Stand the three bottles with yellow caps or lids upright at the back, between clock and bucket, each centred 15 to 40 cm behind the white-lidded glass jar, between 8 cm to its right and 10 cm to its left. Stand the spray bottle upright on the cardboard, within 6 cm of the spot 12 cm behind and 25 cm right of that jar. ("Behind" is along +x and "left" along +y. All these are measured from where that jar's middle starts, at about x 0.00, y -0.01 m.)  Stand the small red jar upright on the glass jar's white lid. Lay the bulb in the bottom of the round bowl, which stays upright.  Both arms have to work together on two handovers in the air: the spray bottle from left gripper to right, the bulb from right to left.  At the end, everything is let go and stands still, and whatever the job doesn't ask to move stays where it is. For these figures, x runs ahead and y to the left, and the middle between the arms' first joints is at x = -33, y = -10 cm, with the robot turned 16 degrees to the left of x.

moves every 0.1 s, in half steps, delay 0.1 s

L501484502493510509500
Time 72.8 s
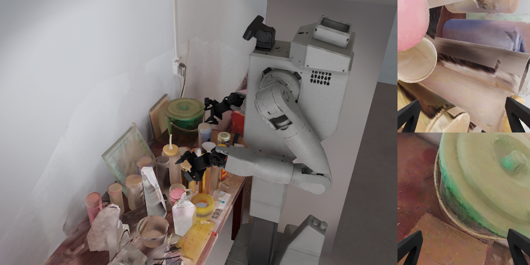C534 R504801725427563527503463593089e644792675 L476801607427562530443421523089e622783576

L500468506488522518500
L500460504484530524500e481496367
L499456503482530525500e472494356
L498454505481534527500e468492366
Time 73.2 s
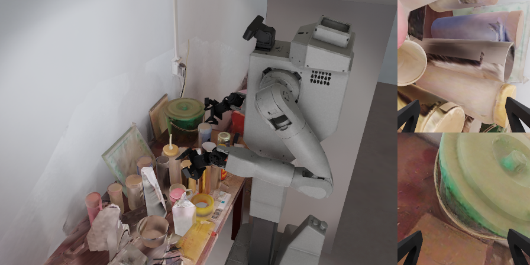C534 R504801725427563527503463593090e644792675 L476796607425557535454418534090e621783567

L498448512480538530500e466490382
L496450512479538528500e462492401
L496456512482534525500
L493460514485532521500
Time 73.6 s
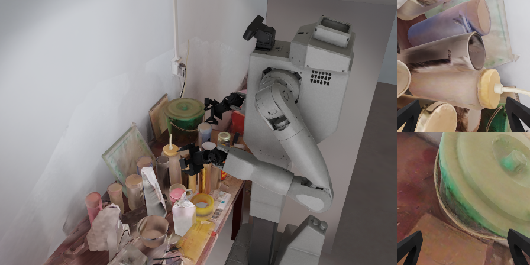C534 R504801725427563527503463593090e644792675 L475786609425547547482418554090e614782545

L489460515485532521500
L484458519486532523500
L483458522486534523500
L481462527487534520500
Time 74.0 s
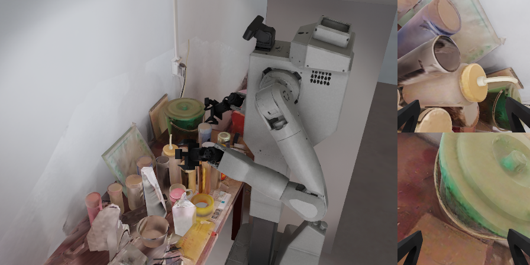C534 R504801725427563527503463593090e644792675 L473780612429542557503422562090e606781534

L476466527486534519500
L477474522488536518500
L478478520488536518500
L482486514488536518500
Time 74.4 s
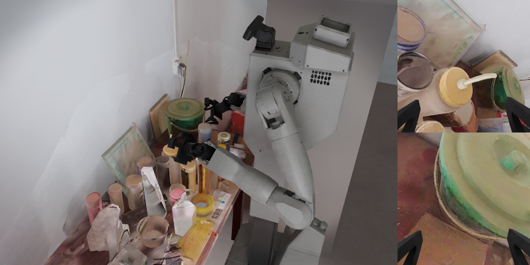C534 R504801725427563527503463593090e644792675 L469774617440539570529429564090e590780522

L486490512488536518500e405452413
L487492510487536516500e401440408
L487492512485538517500e393432409
L488492513484542519500e386424414
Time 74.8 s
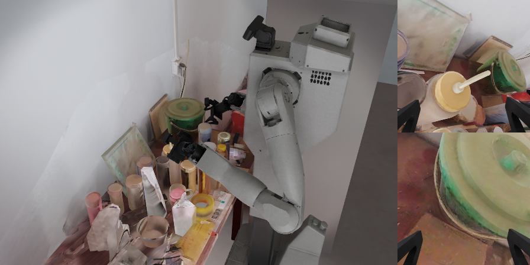C534 R504801725427563527503463593090e644792675 L467772619452538579549437561090e575773509

L487492512485544521500e382418420
L487494510483546522500e380412427
L486496508483548522500e377408435
L486496508483548522500e379404445
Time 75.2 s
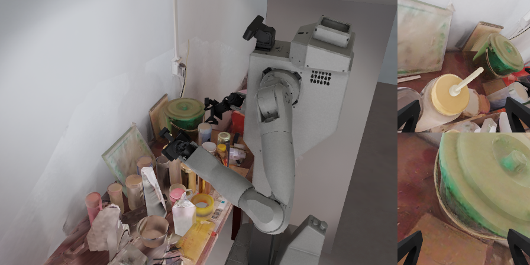C534 R504801725427563527503463593090e644792675 L465771621466539585568447551090e559762498

L483496507481548523500e381404455
L483496505482548525500e384408464
L482494503484548524500e392414477
L481492501484544524500e402426487
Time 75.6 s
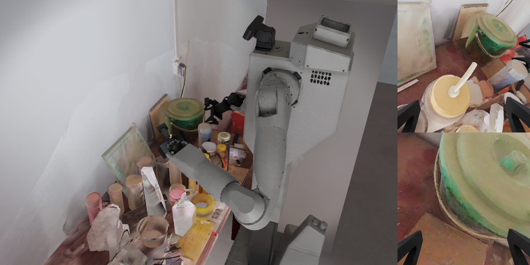C534 R504801725427563527503463593090e644792675 L464771623485544589585460534090e542750492

L479490502486542523500e419444498
L482488503488536520500e433462505
L484488502491526514500e453474506
L486490501491528514500
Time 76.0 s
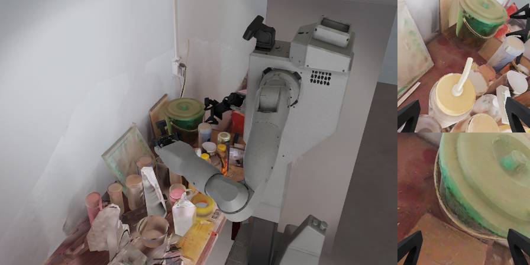C534 R504801725427563527503463593090e644792675 L463771624501551586595473514090e529740491

L488490503493526516500
L486490501494520513500
L486490503494522513500
L491494504491530514500
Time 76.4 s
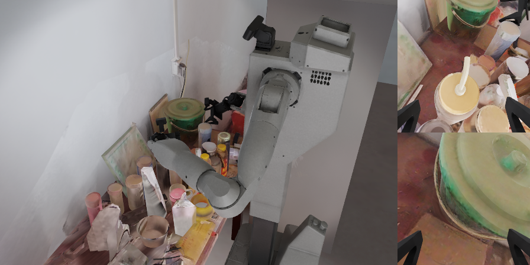C534 R504801725427563527503463593090e644792675 L461771624512556582598482498090e521739493

L487492505491528516500
L485486506494522513500
L486486508494524513500
L492494507493530516500
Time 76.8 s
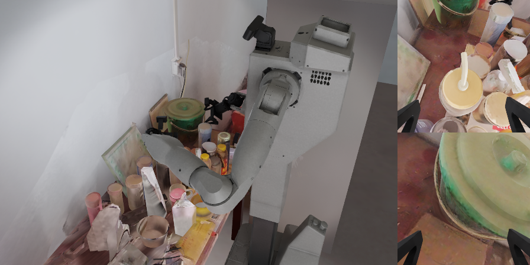C534 R504801725427563527503463593090e644792675 L460771624521563575598490481090e515739497

L490496508492534518500
L488488509492534518500
L488486507496518510500
L492488507501504504500
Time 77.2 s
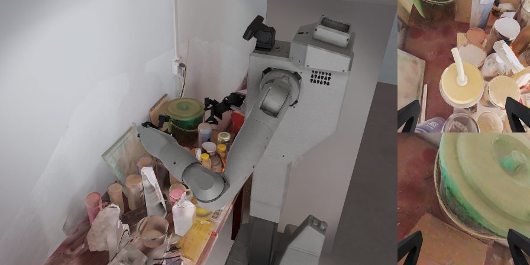C534 R504801725427563527503463593090e644792675 L459772625529570565592499460090e509740502

hold
L504502500
L504502500
L504500500
hold
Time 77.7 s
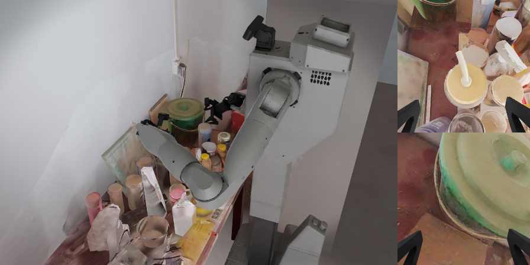C534 R504801725427563527503463593090e644792675 L458771625529570565591500460090e508740503

hold
L507518506
L510532513
L514550520
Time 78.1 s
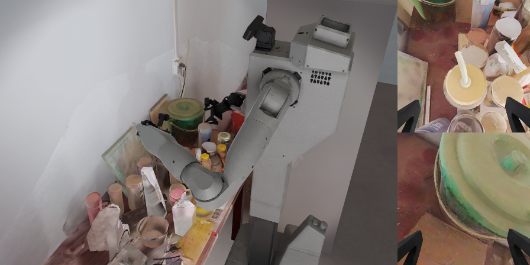C534 R504801725427563527503463593090e644792675 L459773626529570565591499460090e508742504

L517560527
L516560530
L514556529
L508546525
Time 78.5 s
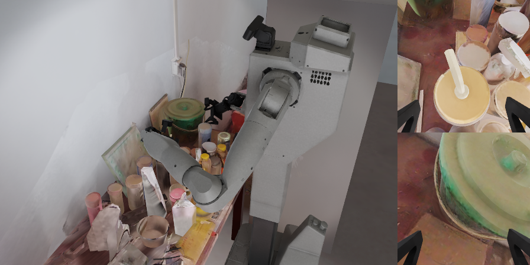C534 R504801725427563527503463593090e644792675 L462784631530570565591499459090e509747507

L507540523
L505530517
L503524514
L500512506500502500470
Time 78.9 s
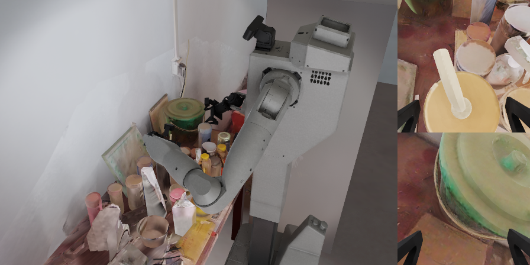C534 R504801725427563527503463593090e644792675 L464791634530570565591499459090e510751510

L499504503500500500470
L496500501501500502484
L498500501500500500485
L498500501498500501485
L496498501499500503485
L490488506
L482476514
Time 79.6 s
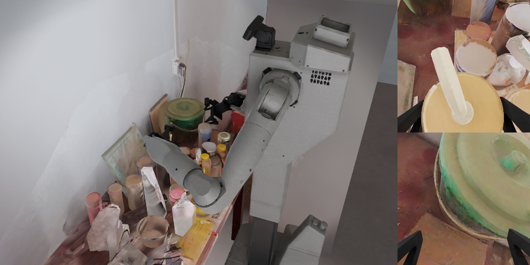C534 R504801725427563527503463593090e644792675 L464792635530570565591499458075e509752511

L472458522500496500490
L466442529503492501490
L470440533504490500490
L473446535504488500490
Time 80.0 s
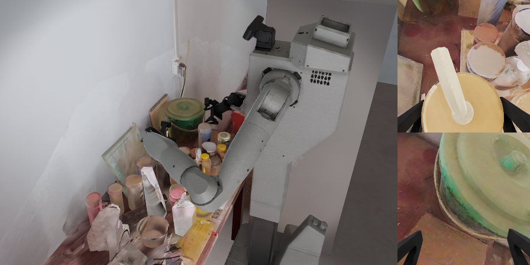C534 R504801725427563527503463593090e644792675 L459788638528571564593498462075e507753514

L488466524504492500490
L499480513
L504488505
L503490503
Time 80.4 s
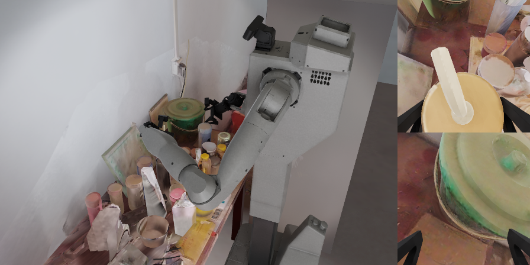C534 R504801725427563527503463593090e644792675 L456783641524571567594499467075e505753516

L503490503
L501488504
L501490502
L498494501
hold
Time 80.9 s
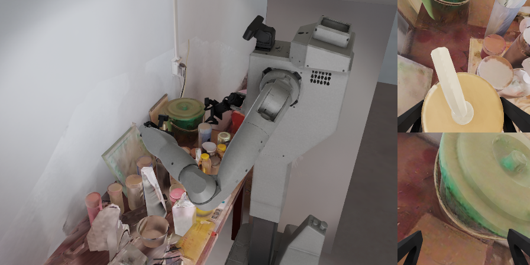C534 R504801725427563527503463593090e644792675 L457783642524570567594499467075e505753516

hold
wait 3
L490488513500494500490
L479476523500486500490
L479466545501484502490
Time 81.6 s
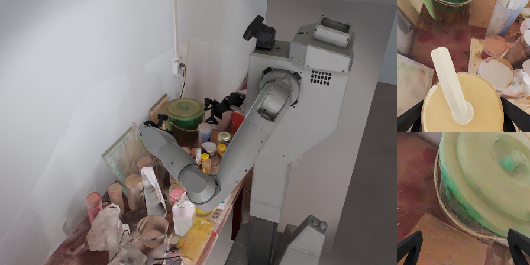C534 R504801725427563527503463593090e644792675 L455781642523570567595498470075e504754517

L487464559501486502490
L500470571502492499490
L508478574502496499490
L512486573
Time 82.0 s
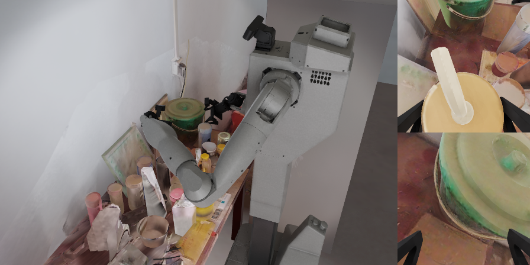C534 R504801725427563527503463593090e644792675 L453774655516570569598498479075e500758526

L512490573
L513492570
L517492571501502502490e473504552
L517496571e473502552
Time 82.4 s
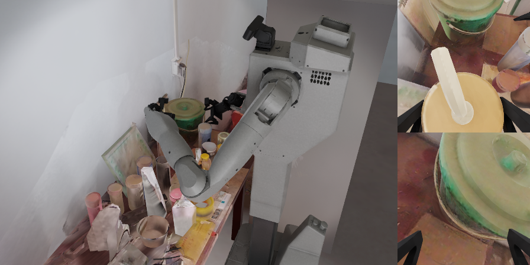C534 R504801725427563527503463593090e644792675 L456773667516570569598498479075e496761536

L512494568501504502490
L505496571
L502502575501498502490
L496508575501496502490
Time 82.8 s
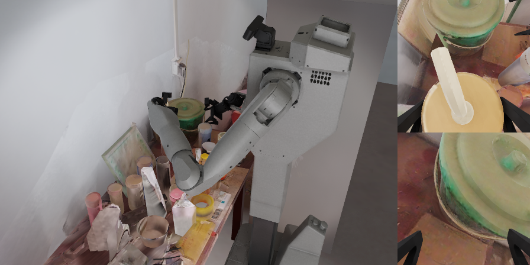C534 R504801725427563527503463593090e644792675 L458773682516570569598499478075e492762548

L492512572500496500490e484506562
L480518568500492500490e483502559
L471516563500490500490
L464518560501488502490
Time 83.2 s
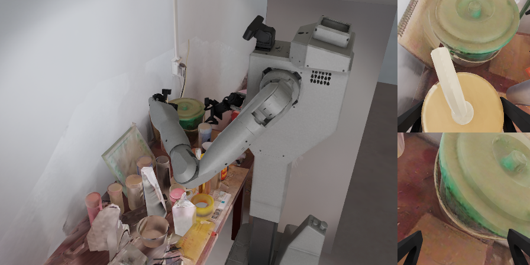C534 R504801725427563527503463593090e644792675 L456776693514570570598498482075e490764558

L465526557501488502490
L464532555500488500490
L464534551500488500490e494502550
L477520533499492503490e491494527
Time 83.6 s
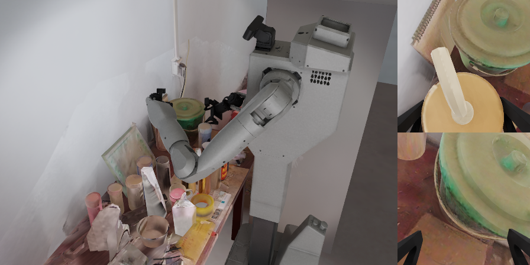C534 R504801725427563527503463593090e644792675 L448782703507570571600499492075e490766568

L483514526500494500490
L478514526500494500490
L479522528500494500490
L487526522501496502490
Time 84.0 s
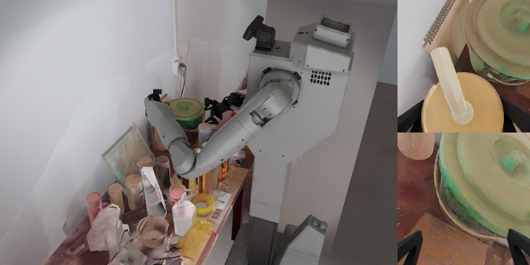C534 R504801725427563527503463593090e644792675 L443785708503570571600499497075e489766574

L492522518
L494522513e493494505
L495520509498498501490e492492501
L493508505
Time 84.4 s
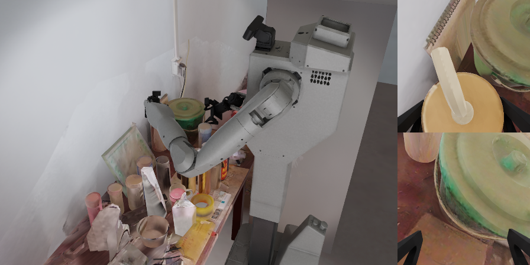C534 R504801725427563527503463593090e644792675 L442790712502570571600499499075e489766576

L490506502
L492510501
L497514503
L500514504
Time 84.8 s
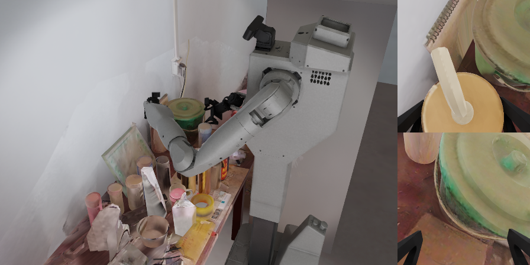C534 R504801725427563527503463593090e644792675 L441791711501570571600499499075e489765577

L502512506e495494498
L504508505e495494498
hold
L497504497
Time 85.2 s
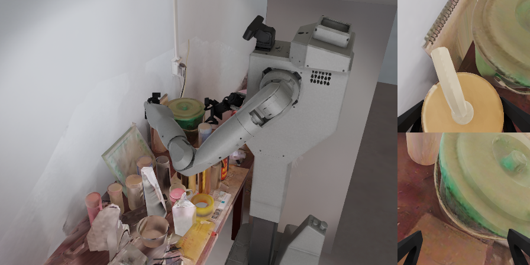C534 R504801725427563527503463593090e644792675 L441792713501570571600499499075e488765577

L497504499
L497504499
L499504498
L499504498
hold
L500502500500500500517
L500502500500498500517
L500504500500498500513
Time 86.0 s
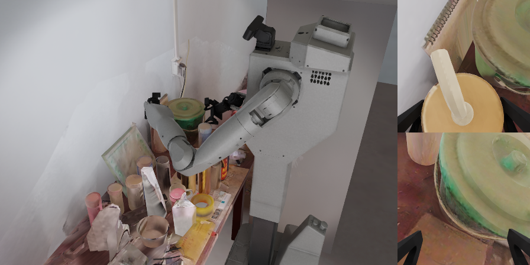C534 R504801725427563527503463593090e644792675 L441792713501570572600499499089e488765577

L502506499
L504506499
L501504497
hold
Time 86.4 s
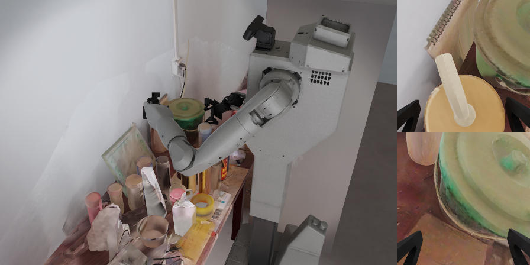C534 R504801725427563527503463593090e644792675 L441792713501569572600499500090e488765577

L502486495
L502474488
L500458474499504503483
L489450457497506508483
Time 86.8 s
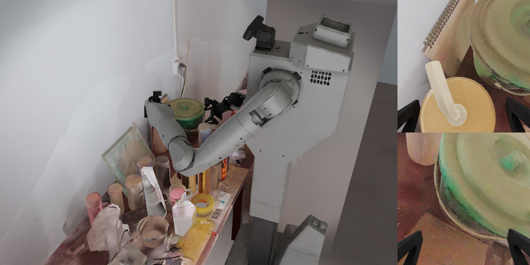C534 R504801725427563527503463593090e644792675 L442789712501570572600500499085e487764575

L483448442493510514460e459444441
L482450438490514519466e455434436
L489460440492524518460
L496466446496530517477
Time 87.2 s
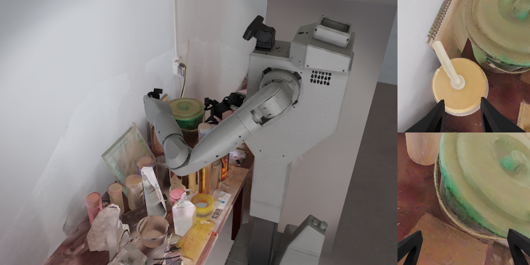C534 R504801725427563527503463593090e644792675 L442781702503573568599507489031e481756566

L505486453494532513477
L514494460495534509487
L517500467497536508500
L521500472498536505500
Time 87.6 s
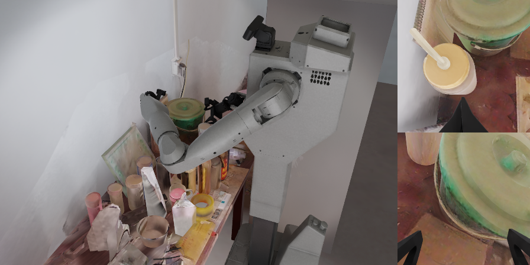C534 R504801725427563527503463593090e644792675 L445779694514576564593513464000e477747558

L518502475498536505500
L518506475498536505500
L518512475497534503500
L523512478498536501500
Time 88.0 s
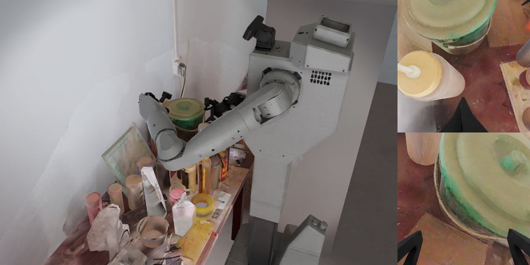C534 R504801725427563527503463593090e644792675 L453781689531577556577515438000e475742557

L527518481498536501500
L527520483498536501500
L532524483498536501500
L536524488499536498500
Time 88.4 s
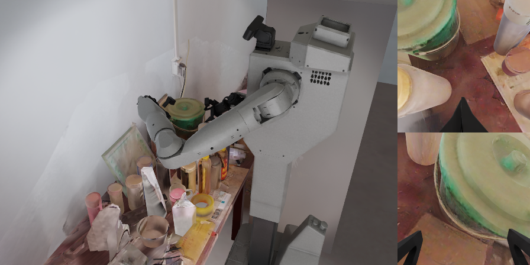C534 R504801725427563527503463593090e644792675 L458785684543578547561514422000e474741557

L541526490499538498500
L541530490499538498500
L541532490499536498500
L541532490499536496500
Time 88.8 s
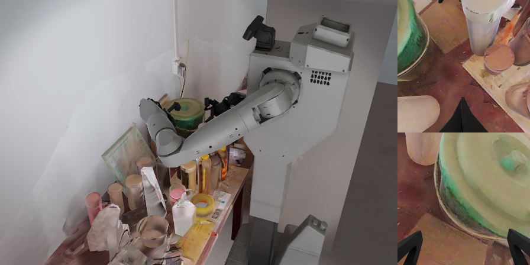C534 R504801725427563527503463593090e644792675 L468791681556577531535512407000e474743562

L543536489499538496500
L546538492499538496500
L551540493498536494500e493496535
L547538494498534494500e489488532
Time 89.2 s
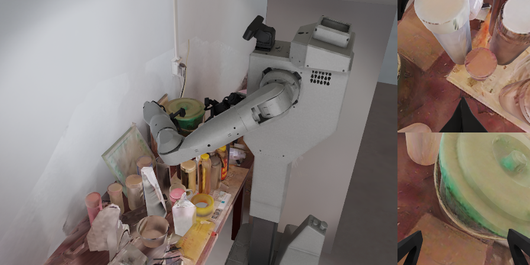C534 R504801725427563527503463593090e644792675 L476798678563576516512511401000e474744566

L525520499499522498500
L512506504502516499500
L513508501502516499500
L518516497499516498500e487478520
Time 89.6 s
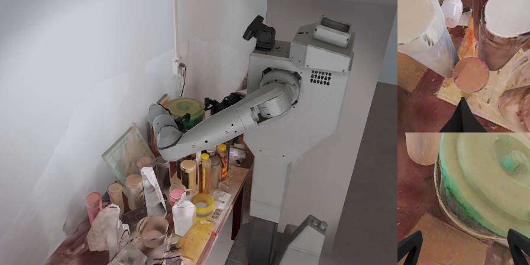C534 R504801725427563527503463593090e644792675 L482804677566575504495510401000e473743571

L521516498499514498500e485472521
L505502502500508500500
L495492509503506501500
L500500504500506500500
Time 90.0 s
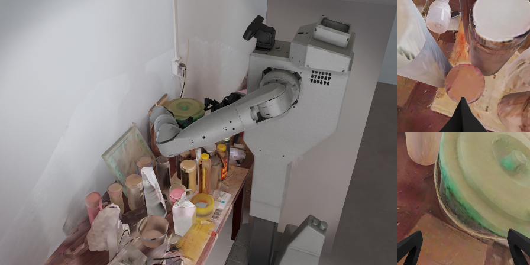C534 R504801725427563527503463593090e644792675 L486807675567574498487509401000e472741574

L509506501499508498500
L514510499499510498500e496492512
L514510499499508498500e494492513
L504504500
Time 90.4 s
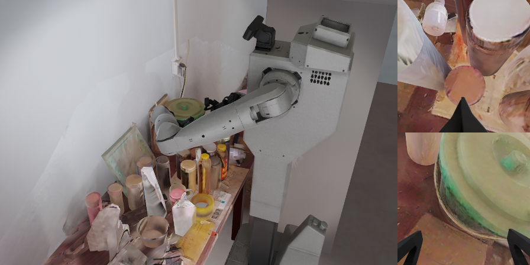C534 R504801725427563527503463593090e644792675 L488809675568573493481508402000e471741575

L496496506
L495494504
L497496503
L497498503
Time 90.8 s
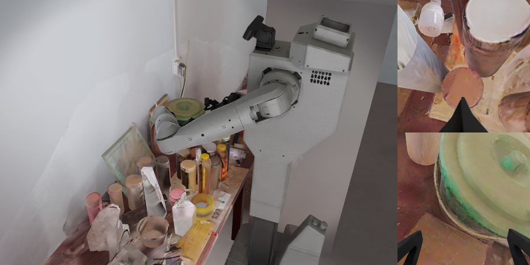C534 R504801725427563527503463593090e644792675 L488809675568573492480508402000e471740576

L497496503
L499498503
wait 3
L509510501
L518522501
L530536499
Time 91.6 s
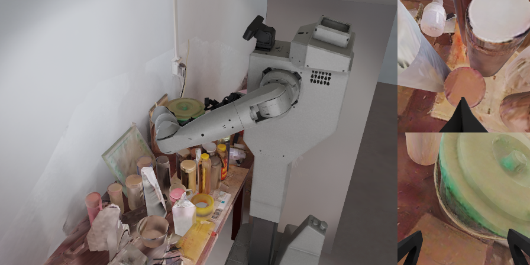C534 R504801725427563527503463593090e644792675 L489810676568573494481509402000e472741576

L540548497
L542552492
L538548493
L530538494
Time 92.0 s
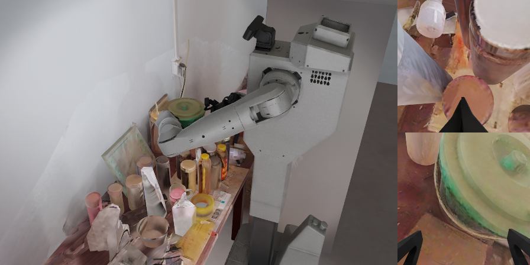C534 R504801725427563527503463593090e644792675 L494817676568573494481509402000e473745577

L525532497e521534498
L518526497e521534498
L522526496
L505518496
